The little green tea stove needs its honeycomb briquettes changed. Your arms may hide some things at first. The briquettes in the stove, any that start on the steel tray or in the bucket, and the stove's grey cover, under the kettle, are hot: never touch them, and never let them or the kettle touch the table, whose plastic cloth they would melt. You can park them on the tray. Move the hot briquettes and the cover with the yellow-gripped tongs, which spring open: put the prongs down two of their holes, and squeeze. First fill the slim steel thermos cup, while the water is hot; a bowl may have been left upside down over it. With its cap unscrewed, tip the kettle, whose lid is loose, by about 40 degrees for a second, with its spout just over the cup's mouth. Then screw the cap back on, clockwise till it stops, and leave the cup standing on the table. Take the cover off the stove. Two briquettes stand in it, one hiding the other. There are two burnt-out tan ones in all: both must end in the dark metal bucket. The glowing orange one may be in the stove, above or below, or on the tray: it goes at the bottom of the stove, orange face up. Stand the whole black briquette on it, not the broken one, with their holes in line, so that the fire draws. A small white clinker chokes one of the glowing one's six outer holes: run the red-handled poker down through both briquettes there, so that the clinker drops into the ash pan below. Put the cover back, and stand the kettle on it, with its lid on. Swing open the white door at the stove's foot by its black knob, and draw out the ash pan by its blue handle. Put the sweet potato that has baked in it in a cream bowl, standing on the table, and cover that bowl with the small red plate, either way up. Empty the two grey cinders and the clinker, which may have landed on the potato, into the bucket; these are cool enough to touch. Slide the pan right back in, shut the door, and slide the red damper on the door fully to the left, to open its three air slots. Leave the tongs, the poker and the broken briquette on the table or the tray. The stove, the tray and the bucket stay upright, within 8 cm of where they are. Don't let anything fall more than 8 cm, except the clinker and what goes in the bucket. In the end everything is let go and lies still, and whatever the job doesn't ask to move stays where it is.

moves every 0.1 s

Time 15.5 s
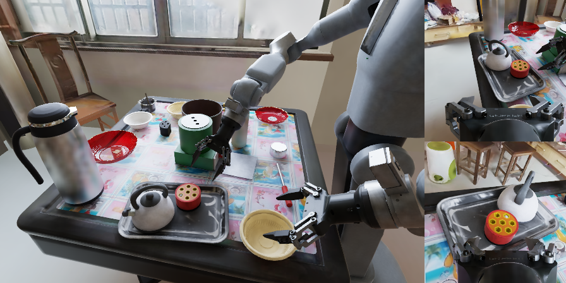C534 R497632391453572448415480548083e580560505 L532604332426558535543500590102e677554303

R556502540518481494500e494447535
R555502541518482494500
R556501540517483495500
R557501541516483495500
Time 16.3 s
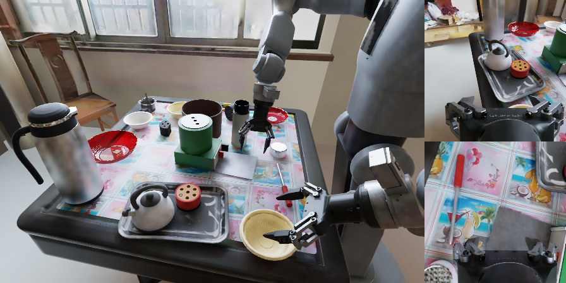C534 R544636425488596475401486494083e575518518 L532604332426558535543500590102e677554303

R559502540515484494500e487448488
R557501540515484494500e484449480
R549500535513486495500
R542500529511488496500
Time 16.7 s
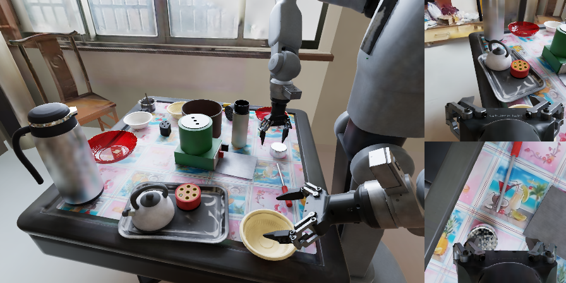C534 R565638441499600493404498473083e570502512 L532604332426558535543500590102e677554303

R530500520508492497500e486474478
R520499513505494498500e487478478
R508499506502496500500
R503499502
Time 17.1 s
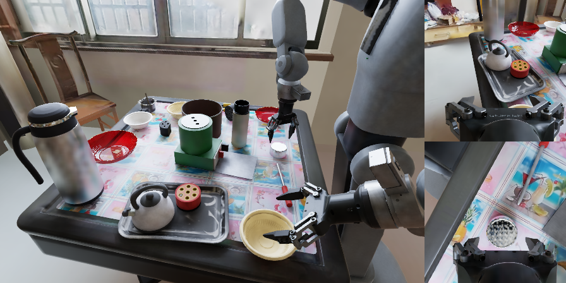C534 R572638446502600500406502466083e566495506 L532604332426558535543500590102e677554303

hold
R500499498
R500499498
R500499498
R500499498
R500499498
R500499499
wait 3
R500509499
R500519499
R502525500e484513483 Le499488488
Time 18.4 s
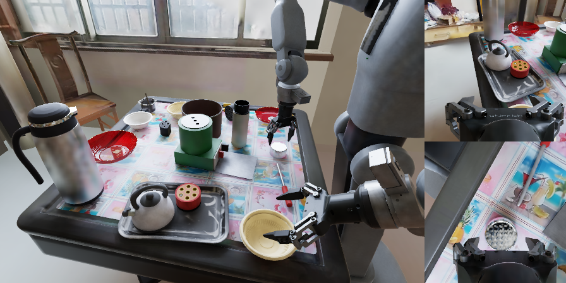C534 R571642445501600499406501466083e564498505 L532604332426557535543500590102e677553303

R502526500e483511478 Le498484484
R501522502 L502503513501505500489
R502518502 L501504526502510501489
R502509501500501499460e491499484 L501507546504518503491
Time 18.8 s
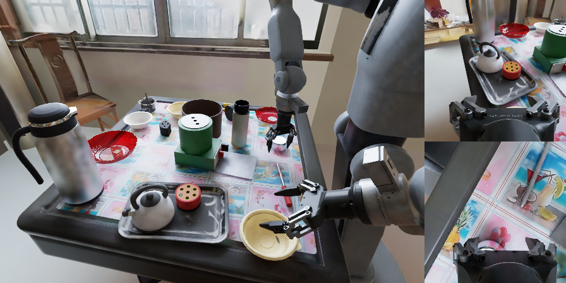C534 R572650444502600499406501466079e560502499 L532605340429555544552499585093e673550295

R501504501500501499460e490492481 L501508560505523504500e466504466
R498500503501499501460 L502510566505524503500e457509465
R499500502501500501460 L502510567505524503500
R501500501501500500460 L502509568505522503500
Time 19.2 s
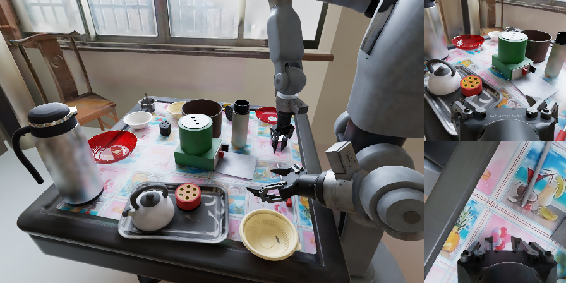C534 R572650445501600500406501466023e558499495 L533608367446548569578497563091e656555284

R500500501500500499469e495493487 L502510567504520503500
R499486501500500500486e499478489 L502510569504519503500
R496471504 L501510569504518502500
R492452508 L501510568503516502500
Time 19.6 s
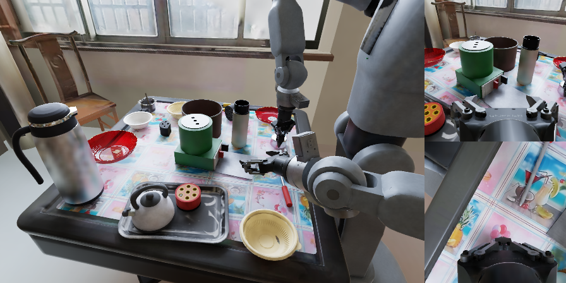C534 R572642446502600500406502466000e560489493 L533611395464542583592498540091e634568282

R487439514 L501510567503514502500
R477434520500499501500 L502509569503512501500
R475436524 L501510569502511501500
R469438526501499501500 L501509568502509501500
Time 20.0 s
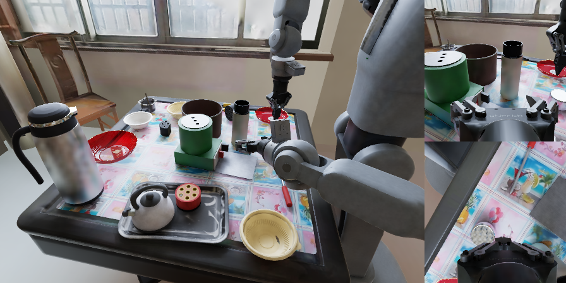C534 R565617453503600499407503464000e576465497 L533614423478538590597500524091e616583293

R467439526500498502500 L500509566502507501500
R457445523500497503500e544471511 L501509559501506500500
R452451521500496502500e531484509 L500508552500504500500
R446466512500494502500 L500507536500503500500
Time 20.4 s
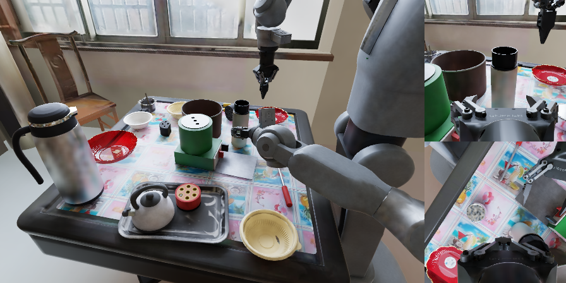C534 R550597461503600499409502458000e590453499 L534617445484537592599500517091e606592308

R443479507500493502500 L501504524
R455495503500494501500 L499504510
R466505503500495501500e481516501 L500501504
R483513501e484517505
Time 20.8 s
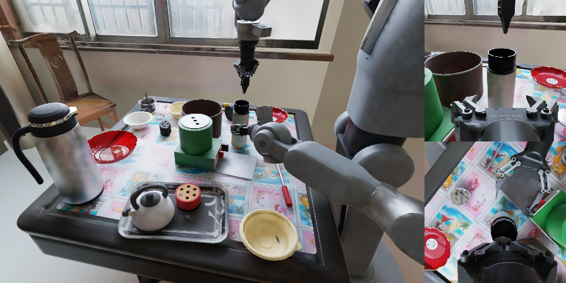C534 R534595463501600500413501450000e586455498 L534618450485536592599500516091e604594312

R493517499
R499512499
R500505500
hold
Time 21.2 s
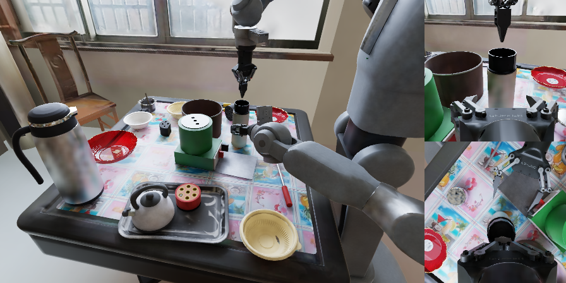C534 R533599462501600499413501450000e583458499 L534618450485536592599500516091e604594312

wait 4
R511497496500500500540
R522493491500500500540
R537497486500500499540
R545502484500500500540
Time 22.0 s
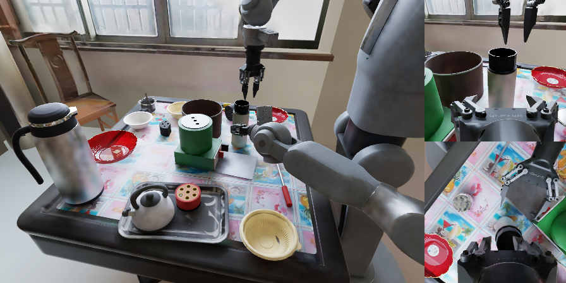C534 R539598460501600500413501451039e586456499 L534618449485537592599500516091e604594312

R552520488500499499540e506509517
R553534493500499499536e497521521
R551547497498500498521
R547552501499500498509
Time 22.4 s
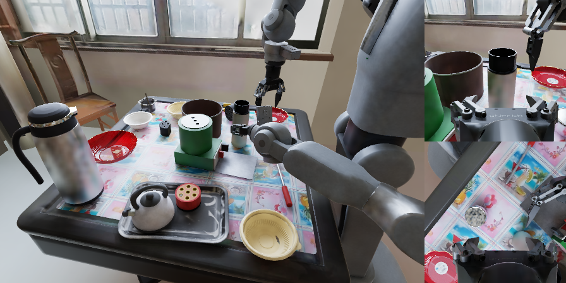C534 R559612458499600500413499450085e583464505 L534618449485537592599500516091e604594312

R542556506
R539556506
R532550507
R527543507
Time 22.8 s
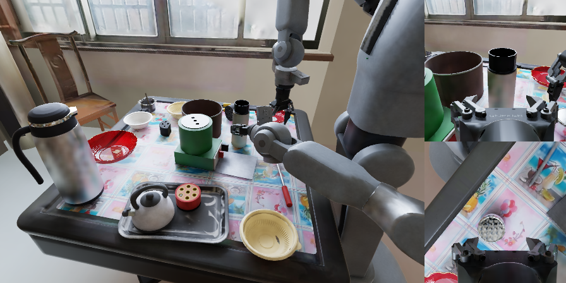C534 R571633460500600500413500450086e574479507 L534618449485537592599500516091e604594312

R518530506
R513521504
R505510502
R503503501
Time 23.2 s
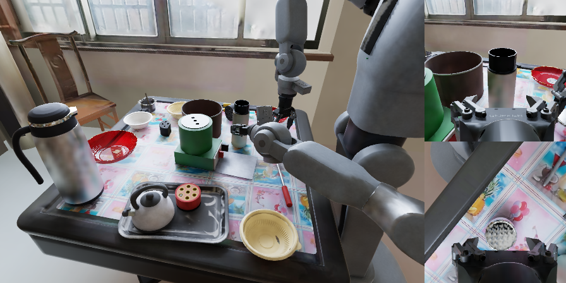C534 R575640461501600500413501450086e570487508 L534618449485537592599500516091e604594312

hold
hold
R501512501
R502524502
R503527503
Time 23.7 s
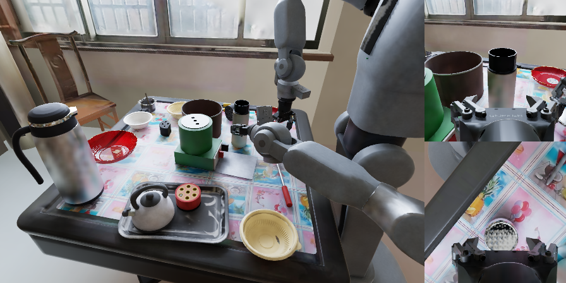C534 R576646462501600500413501450086e568492508 L534618449485537592599500516091e604594312

R502523502
R500513501500500500460e491509492
R500505500500500500460e494501493
R500500501500499500460
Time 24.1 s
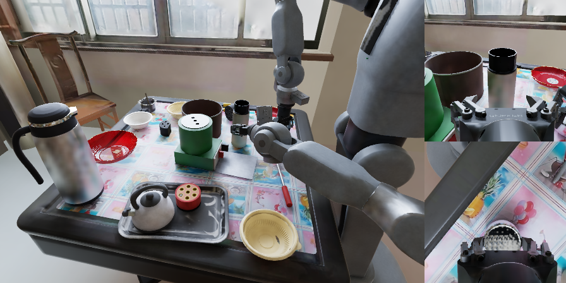C534 R576650462501600500413501450065e566496506 L534618449485537592599500516091e604594312

R500499501500500500460
R500499500500500500460
R499500500500500500460
R498485500
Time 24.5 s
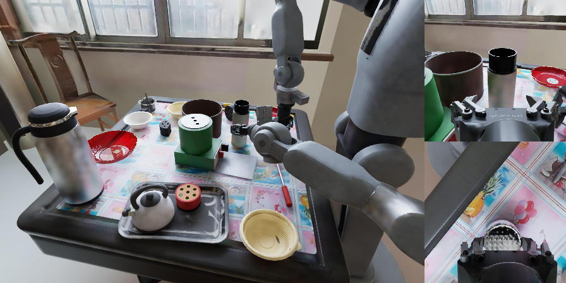C534 R576650462501600500413501450065e567493506 L534618449485537592599500516091e604594312

R498470500
R489450503
R482439507
R470434511
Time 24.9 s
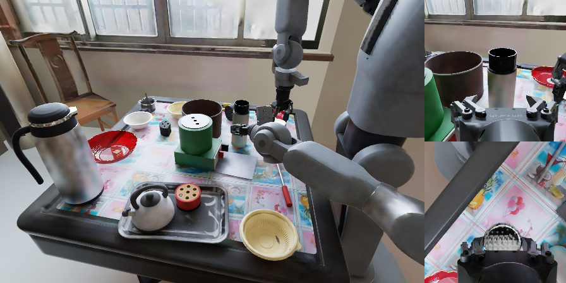C534 R571630464503600500414502450065e576476507 L534618449485537592599500516091e604594312

R467436513
R462437513
R459438512e545467505
R451444506e531480503
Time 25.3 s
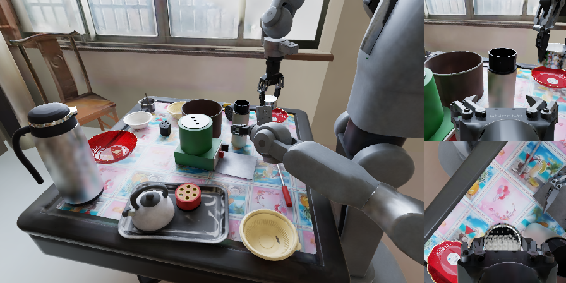C534 R559606468503600500414503450065e591458506 L534618449485537592599500516091e604594312

R446450499
R444465492
R445478486
R459495486e475511491
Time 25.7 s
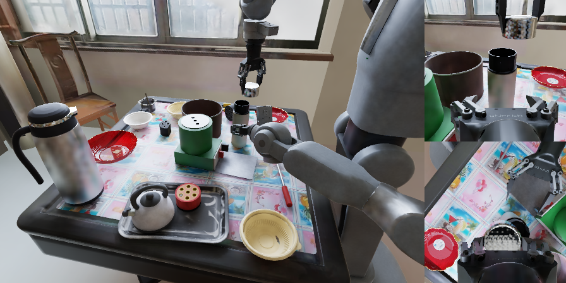C534 R538594465501600500413501450065e590456503 L534618449485537592599500516091e604594312

R469505489e476515495
R485514494
R494517497
R500511499
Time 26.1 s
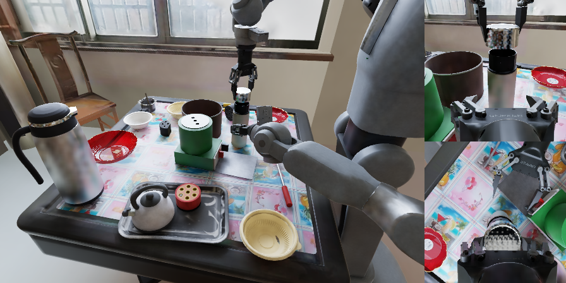C534 R533599462501600500413501450065e584460501 L534618449485537592599500516091e604594312

R501504500
hold
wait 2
R501504500 L499506513
R501508500 L498511526501500500500
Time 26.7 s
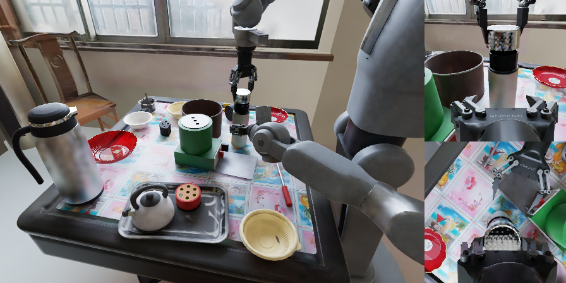C534 R532600462501600500413501450065e583461501 L533619453485536592599501516091e603594315

R502511500 L498514535
R502511500 L496517535
R501511500 L497514529
R501510501 L498511521
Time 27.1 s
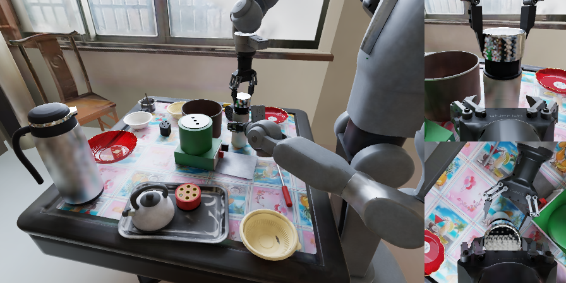C534 R533604462501600500413501450065e581463501 L532624465485536592599500516091e600597325

R501506501 L499506510e492500504
R500502501 L500502504e493499498
hold
hold
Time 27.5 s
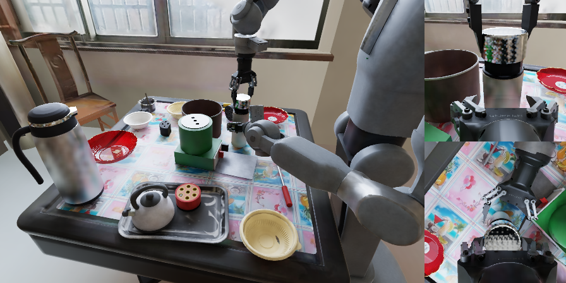C534 R533605463501600500413501450065e580464501 L531626467485536592599500516091e598597326

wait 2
R501507500
R501512500
R501514500
R500513500
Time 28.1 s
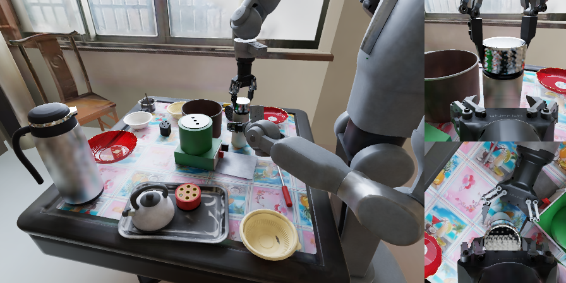C534 R533609462501600500413501450065e578466501 L531626467485536592599500516091e598597326

R500508500 L500500500500500500460e494498495
R501503500 L500500500500500500460e494498495
R501501501 L500500499500500500460
R502502501 L501500500500500500460
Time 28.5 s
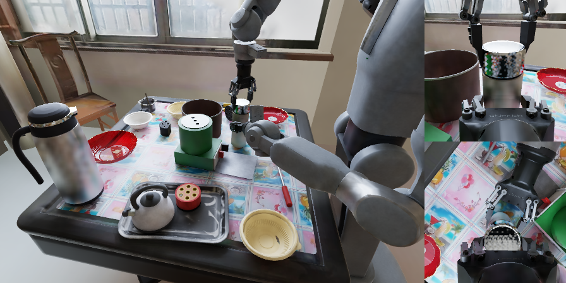C534 R533610462501600500413501450065e577467501 L531626467485536592599500516066e596597325

R502502500 L501500500500500500460
R502501500 L501500500500500500460
R501501501
hold
R502501500
R502501500
R501501501
hold
R501501500
R502501500
R502502500500509499490
R501502500500519499490
